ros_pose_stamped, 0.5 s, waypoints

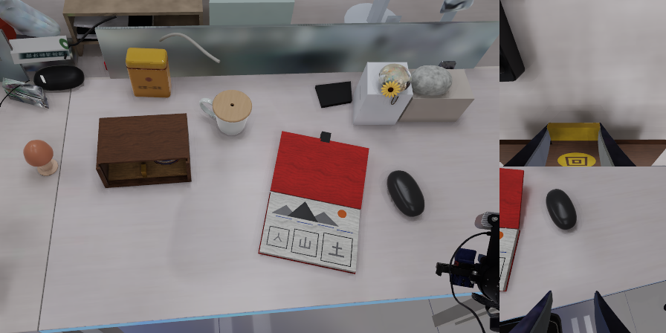R 233 -430 170, 63 -14 -77, -21 -98 0, 39. L 327 517 35, -14 2 -99, -4 -100 -2, 44. Camera 30 15 865, 49 -9 -86, -7 -100 7
right_pose: {position: {x: 0.2331, y: -0.4301, z: 0.1699}, orientation: {x: 0.934, y: -0.100, z: 0.341, w: 0.038}}
right_gripper: {position: 0.0392}
left_pose: {position: {x: 0.3270, y: 0.5173, z: 0.0352}, orientation: {x: -0.997, y: 0.020, z: 0.072, w: 0.011}}
left_gripper: {position: 0.0439}

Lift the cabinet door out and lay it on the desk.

right_pose: {position: {x: 0.2332, y: -0.4301, z: 0.1698}, orientation: {x: 0.934, y: -0.099, z: 0.340, w: 0.039}}
right_gripper: {position: 0.0402}
left_pose: {position: {x: 0.3204, y: 0.5150, z: 0.0164}, orientation: {x: -0.996, y: 0.022, z: 0.088, w: -0.001}}
left_gripper: {position: 0.0000}
